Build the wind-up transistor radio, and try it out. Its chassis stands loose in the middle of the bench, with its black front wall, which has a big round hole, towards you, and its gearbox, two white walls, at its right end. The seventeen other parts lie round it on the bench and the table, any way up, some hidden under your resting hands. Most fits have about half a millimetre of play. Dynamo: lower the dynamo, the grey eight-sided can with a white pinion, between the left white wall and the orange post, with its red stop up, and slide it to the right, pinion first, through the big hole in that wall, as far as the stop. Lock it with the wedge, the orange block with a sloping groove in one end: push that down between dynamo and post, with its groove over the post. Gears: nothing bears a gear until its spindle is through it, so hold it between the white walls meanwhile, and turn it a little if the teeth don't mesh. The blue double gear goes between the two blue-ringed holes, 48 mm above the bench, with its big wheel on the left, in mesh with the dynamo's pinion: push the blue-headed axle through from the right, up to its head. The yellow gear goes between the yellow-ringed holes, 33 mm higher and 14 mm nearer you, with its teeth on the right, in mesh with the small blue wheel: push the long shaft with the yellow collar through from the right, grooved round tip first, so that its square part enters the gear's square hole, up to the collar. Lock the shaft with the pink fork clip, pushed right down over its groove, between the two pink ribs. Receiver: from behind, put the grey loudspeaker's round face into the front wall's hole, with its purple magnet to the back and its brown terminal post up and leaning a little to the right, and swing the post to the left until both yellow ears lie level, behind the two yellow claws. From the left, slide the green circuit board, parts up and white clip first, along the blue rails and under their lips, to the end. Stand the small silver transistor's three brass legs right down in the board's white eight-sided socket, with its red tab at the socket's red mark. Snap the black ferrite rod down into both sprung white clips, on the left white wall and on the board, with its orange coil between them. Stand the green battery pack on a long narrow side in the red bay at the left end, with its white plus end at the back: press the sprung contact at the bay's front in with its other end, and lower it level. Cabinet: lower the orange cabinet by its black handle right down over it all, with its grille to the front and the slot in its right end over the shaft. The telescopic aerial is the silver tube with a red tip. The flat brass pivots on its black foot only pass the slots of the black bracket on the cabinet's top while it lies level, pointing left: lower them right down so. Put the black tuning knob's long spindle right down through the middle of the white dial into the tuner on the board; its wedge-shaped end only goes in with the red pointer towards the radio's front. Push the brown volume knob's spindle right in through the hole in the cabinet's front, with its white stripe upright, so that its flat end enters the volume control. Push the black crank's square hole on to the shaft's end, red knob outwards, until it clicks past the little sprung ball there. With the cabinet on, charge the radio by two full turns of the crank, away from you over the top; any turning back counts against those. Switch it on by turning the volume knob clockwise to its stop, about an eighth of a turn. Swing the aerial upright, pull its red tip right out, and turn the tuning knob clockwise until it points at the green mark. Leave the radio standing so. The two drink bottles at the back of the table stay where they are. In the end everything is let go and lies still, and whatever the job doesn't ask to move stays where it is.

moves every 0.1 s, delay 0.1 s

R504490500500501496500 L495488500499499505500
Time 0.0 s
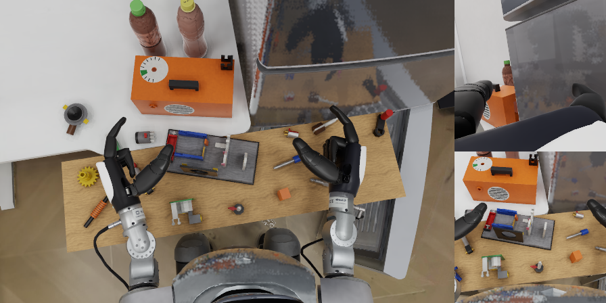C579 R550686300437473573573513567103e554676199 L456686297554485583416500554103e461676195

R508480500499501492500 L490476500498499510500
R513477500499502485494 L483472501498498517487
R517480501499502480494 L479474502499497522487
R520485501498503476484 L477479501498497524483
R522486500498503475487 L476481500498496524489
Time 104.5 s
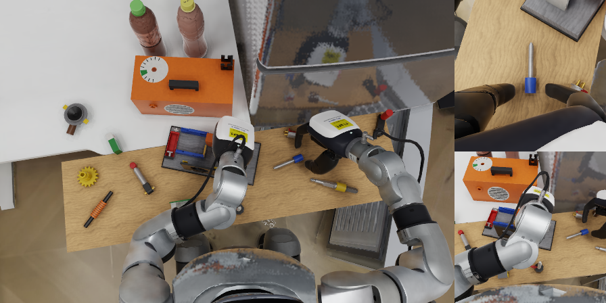C579 R549716292458586473462510592038e584656231 L506714290505599488514511598028e465675243

R494507499498497500500
R495507499498497500500
R494507498497497500500
R494507498497497500500
R495504499
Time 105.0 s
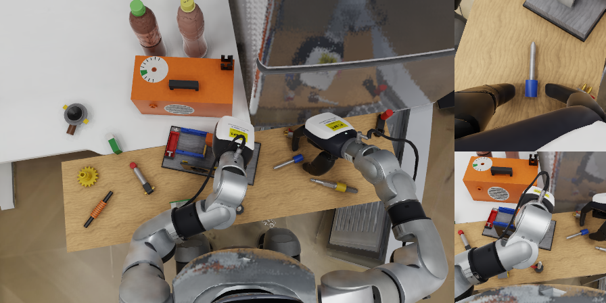C579 R548719291459586469459513590038e582657232 L506714290505599488514511598028e465675243

R496501499
R496499500
R496498500
R496498500
R496498501
R497498501
R497498501
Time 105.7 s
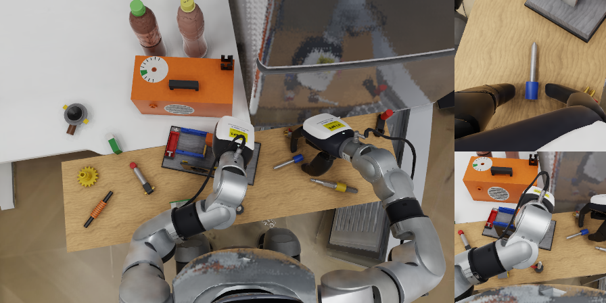C579 R547720291460586468458514590038e582658233 L506714290505599488514511598028e465675243

R498499500
hold
hold
hold
hold
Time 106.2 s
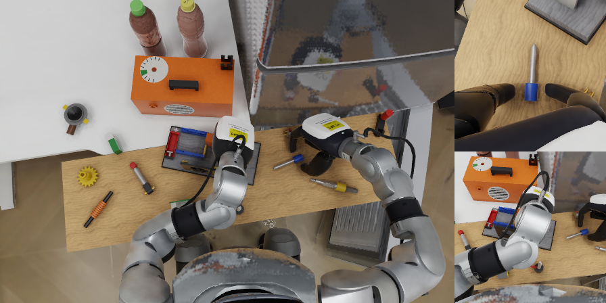C579 R547720291459585467458514590038e582658233 L506714290505599488514511598028e465675243

R501503500
R502505499
R503506499
R503505499
R502506499
R502506499
R502507499
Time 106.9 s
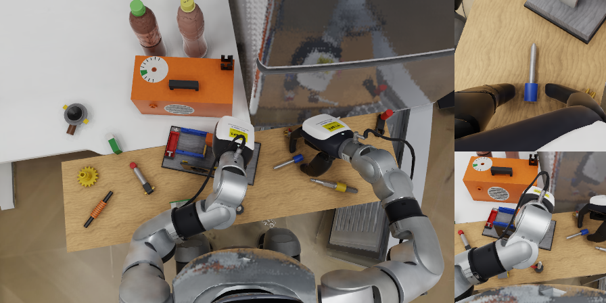C579 R547721291459585468458514590038e582658234 L506714290505599488514511598028e465675243

R502507499
R502507500
R502506500
R500500500500500500500
hold
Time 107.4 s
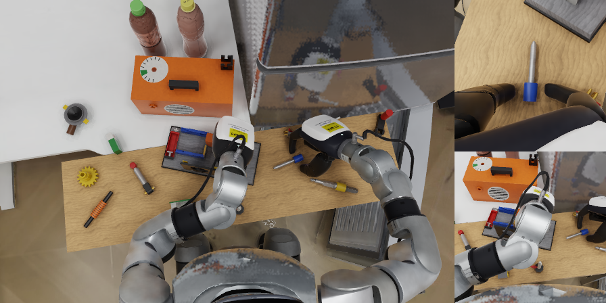C579 R547723291459585468457513589037e581659234 L506714290505599488514511598028e465675243

hold
hold
R503502499500500499484
R504504498500500499484
R504505498500500499493
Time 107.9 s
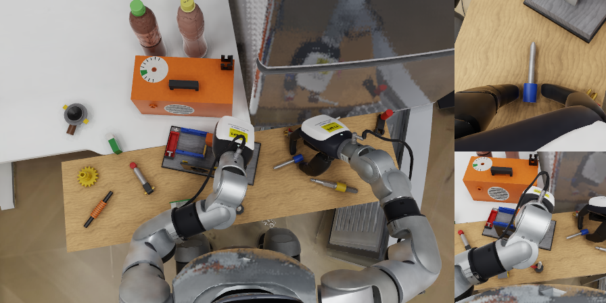C579 R547723291459585468457513590020e581659234 L506714290505599488514511598028e465675243

R504505499
R503504499500500499481
R501504498500499499481
R501502499501499499488
R501502499500499499488
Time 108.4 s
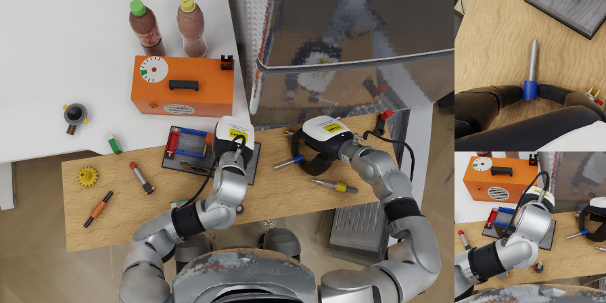C579 R547723291459585468458513590017e581659234 L506714290505599488514511598028e465675243

R501502499500500499488
R501503499
R501502499
R501502498
R501502499
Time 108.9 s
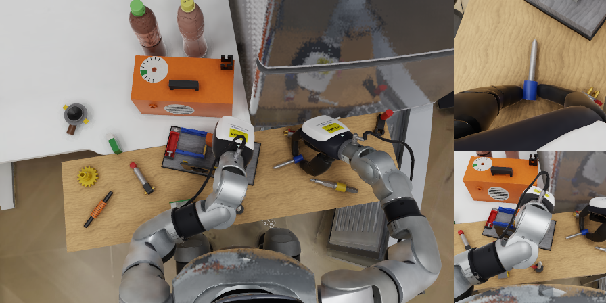C579 R547723291459586468457513590017e581659234 L506714290505599488514511598028e465675243

R501502499
R501502499
R501502499
R501502499
R501502499
R501502499
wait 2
R501497499
R501493499
R499487498498500498490
R496481499497499497490
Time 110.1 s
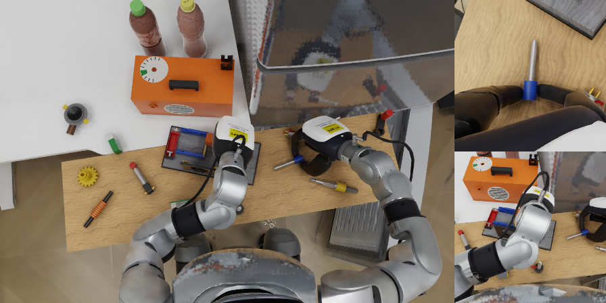C579 R548723289461586466458516589016e581659233 L506714290505599488514511598028e465675243

R490480500497501496490
R486482500498502494490
R485484500500506494490
R487485499501508494490
R489487498503513495490
